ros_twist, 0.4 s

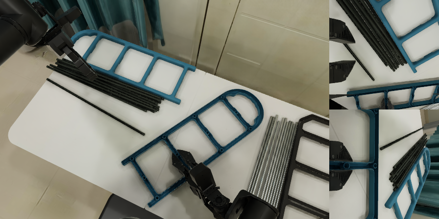R 331 59 28, 42 71 -56, 86 -51 0, 16. L 440 445 164, -8 -55 -83, -50 -70 51, 35. Camera 150 28 888, 35 16 -92, 42 -91 0

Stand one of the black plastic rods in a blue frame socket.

right_twist: {linear: {x: 0.001, y: -0.001, z: -0.016}, angular: {x: 0.00, y: 0.00, z: 0.00}}
right_gripper: {position: 0.001}
left_twist: {linear: {x: 0.000, y: 0.019, z: -0.002}, angular: {x: 0.47, y: 0.01, z: -0.34}}
left_gripper: {position: 0.035}
